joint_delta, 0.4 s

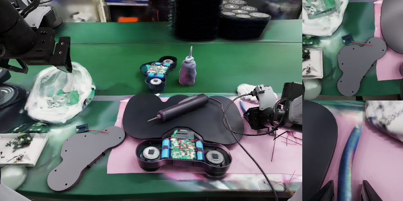R joints -20 111 46 21 -26 -23, 433 -300 13, 76 19 -62, 24 -97 0, 29. L joints 12 78 98 -84 6 11, 280 263 301, 46 0 -89, 0 -100 0, 98. Camera -116 13 541, 76 4 -64, 3 -100 -3

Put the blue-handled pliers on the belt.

R499508502489499499471 L500500500500500500501
